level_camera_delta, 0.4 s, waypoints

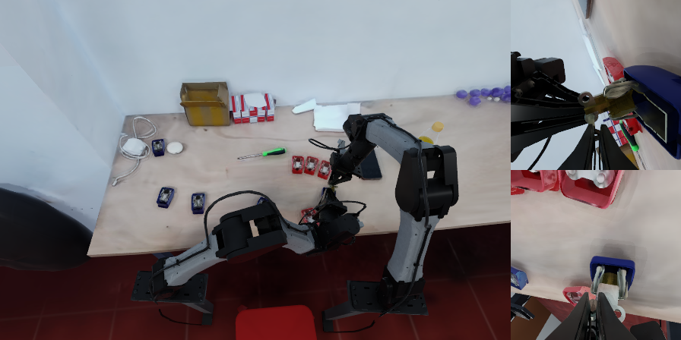R 248 774 439, -38 90 -22, 91 32 -24, 8. L 234 779 400, 19 19 96, -35 93 -11, 7. Camera 849, -1 85 53, 100 1 0

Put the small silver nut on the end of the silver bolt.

R501501500501500500492 L499498500492493462493
